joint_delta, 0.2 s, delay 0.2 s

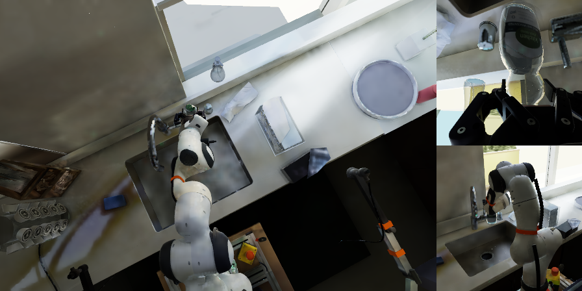R joints -2 29 -18 -114 -15 190 22, 746 -212 171, 68 -26 -68, 35 94 0, 65. Camera 384 -181 1332, 13 -6 -99, -44 -90 0

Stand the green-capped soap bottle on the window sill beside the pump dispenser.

R444423561517492411473460
